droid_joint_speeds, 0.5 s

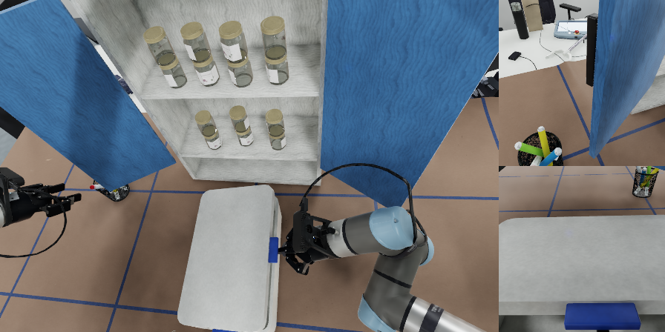R joints 32 -75 98 -19 121 1, 356 -122 166, 0 74 -67, 100 1 1, 0. L joints -46 -71 -120 -153 -91 -43, 463 469 272, 65 -28 -70, -40 -92 0, 72. Camera 149 -198 923, 51 20 -84, 10 -98 -18

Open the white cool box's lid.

[0.03, 0.38, 0.33, -0.71, 0.03, 0.00, 1.00, 0.00, 0.00, 0.00, 0.00, 0.00, 0.00, 0.18]
